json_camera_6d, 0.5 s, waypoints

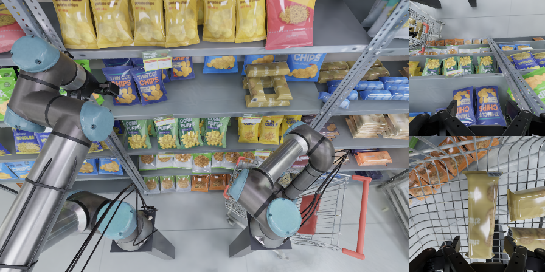R 367 417 1567, -30 67 68, 85 51 -12, 77. L -346 -140 757, 1 9 100, -100 -1 1, 88. Camera 877, 1 -53 -85
{"right": {"position": [0.367, 0.417, 1.567], "rotation": [0.433, -0.544, 0.719, 0.850, 0.511, -0.125], "gripper": 0.077}, "left": {"position": [-0.346, -0.140, 0.757], "rotation": [-0.007, 0.996, -0.089, -1.000, -0.006, 0.006], "gripper": 0.088}}

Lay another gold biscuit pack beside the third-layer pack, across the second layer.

{"right": {"position": [0.361, 0.437, 1.606], "rotation": [0.433, -0.536, 0.725, 0.850, 0.511, -0.130], "gripper": 0.076}, "left": {"position": [-0.346, -0.140, 0.757], "rotation": [-0.007, 0.996, -0.089, -1.000, -0.006, 0.006], "gripper": 0.088}}
